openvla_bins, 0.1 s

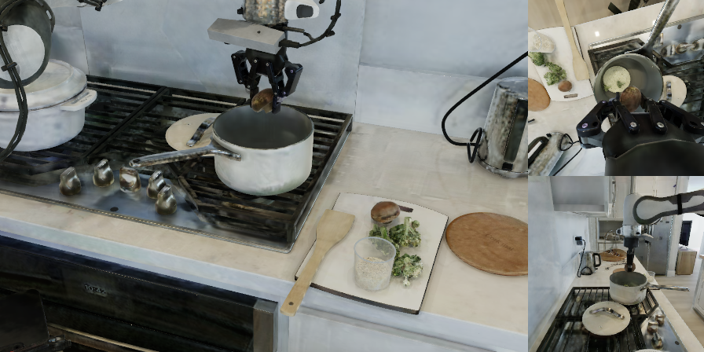R 2 -136 1201, -2 86 52, -85 -29 44, 43. Camera 724, 0 -85 -53

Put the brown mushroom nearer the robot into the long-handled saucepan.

127 127 130 128 128 128 127
